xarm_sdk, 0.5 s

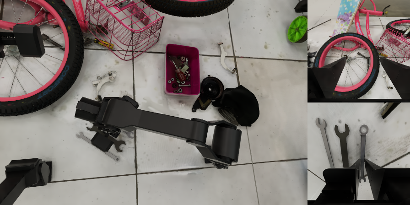R 139 64 35, 0 0 -100, 80 -60 0, 8. L 346 307 272, 75 -1 -67, -1 -100 1, 86. Camera 74 75 702, 20 -22 -95, -8 -97 21
right.set_servo_cartesian([138.5, 64.5, 35.4, -179.9, -0.2, 52.9])
right.set_gripper_position(79)
left.set_servo_cartesian([345.9, 307.1, 271.8, 179.5, -48.2, -0.4])
left.set_gripper_position(850)

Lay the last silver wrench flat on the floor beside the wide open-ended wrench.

right.set_servo_cartesian([139.2, 70.4, 14.7, -179.9, -0.2, 52.9])
right.set_gripper_position(230)
left.set_servo_cartesian([345.8, 307.3, 271.7, 179.6, -48.3, -0.3])
